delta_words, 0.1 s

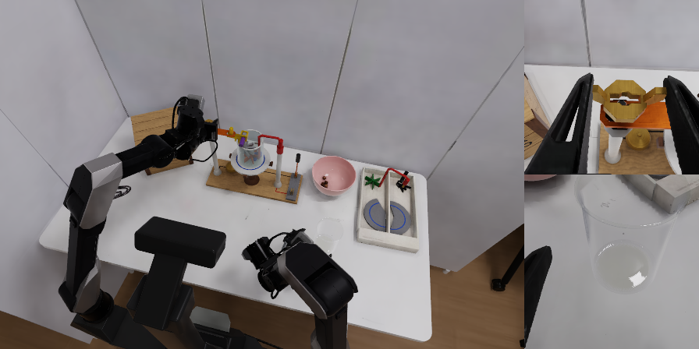R 150 868 391, 72 29 63, 66 0 -75, 97. L -160 688 702, 21 37 90, 97 0 -22, 48. Camera 965, 0 81 59, 100 0 0

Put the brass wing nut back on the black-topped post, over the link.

R open 1 L left 1 down 2 away 1 tipaway 0 close 43
